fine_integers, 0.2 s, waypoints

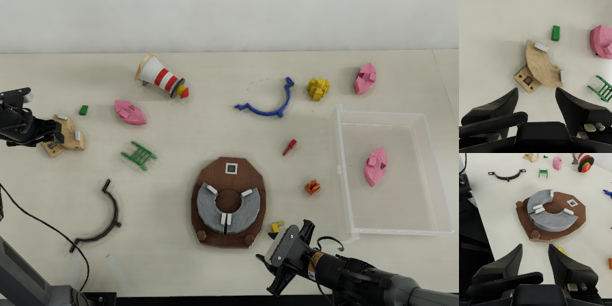R 134 -96 66, 38 59 -71, 84 -54 0, 47. L 405 447 64, 14 -15 -98, 4 -99 16, 68. Camera 9 -10 834, 42 -1 -91, -1 -100 0
13424,-9572,6616,-22901,-12464,-9435,4740,40473,44701,6370,29774,756,2084,6840

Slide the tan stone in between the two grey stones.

13436,-9554,6644,-22912,-12457,-9445,4638,41047,44149,6964,30121,3952,1726,6852
